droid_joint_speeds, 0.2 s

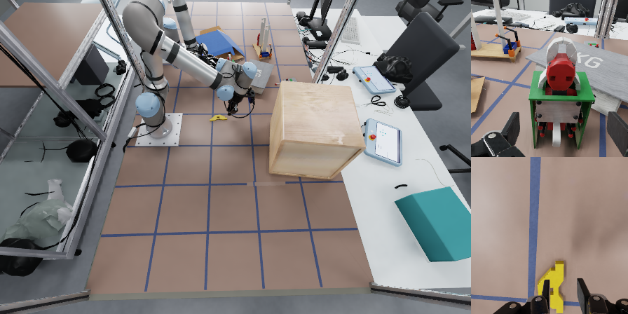R joints 86 -77 114 -108 -94 -10, 420 -291 68, -34 -4 -94, 12 -99 -1, 32. L joints -140 -121 -137 33 146 -42, 377 65 129, 89 24 -39, 27 -96 3, 89. Camera 421 -1124 993, 3 49 -87, 100 -3 2

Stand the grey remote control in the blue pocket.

[0.00, 0.00, 0.00, 0.00, 0.00, 0.00, 0.64, -0.03, 0.03, -0.01, -0.05, 0.02, -0.04, 0.00]
